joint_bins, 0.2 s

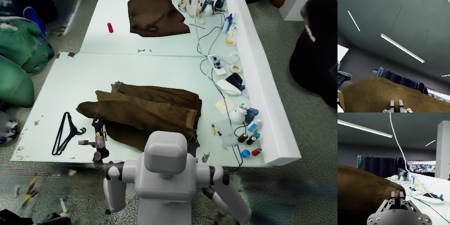R joints -37 35 -41 -118 -25 -30 -64, 272 -158 240, 93 -1 37, -2 -100 4, 10. L joints 26 7 -32 -102 -54 -19 -32, 374 471 266, 88 19 45, -1 -92 40, 11. Camera -149 -1 1288, 49 1 -87, 5 -100 2

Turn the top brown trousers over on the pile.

123 128 124 137 125 122 126 0 140 127 123 133 127 123 118 0
